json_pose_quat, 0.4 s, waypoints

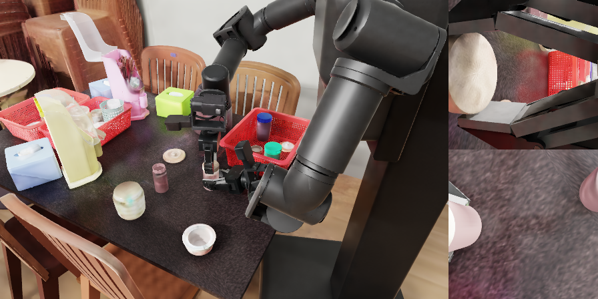R 322 -19 87, 0 -1 -100, 1 -100 1, 51. L 324 -20 34, 91 -29 -29, -30 -95 0, 50. Camera 169 759 700, 12 -81 -57, -99 -14 0
{"right": {"position": [0.322, -0.019, 0.087], "rotation": [0.006, 1.000, 0.006, 0.000], "gripper": 0.051}, "left": {"position": [0.324, -0.020, 0.034], "rotation": [0.089, 0.794, -0.124, 0.588], "gripper": 0.050}}

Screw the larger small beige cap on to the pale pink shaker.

{"right": {"position": [0.322, -0.019, 0.086], "rotation": [0.005, 0.991, -0.134, 0.002], "gripper": 0.039}, "left": {"gripper": 0.038}}
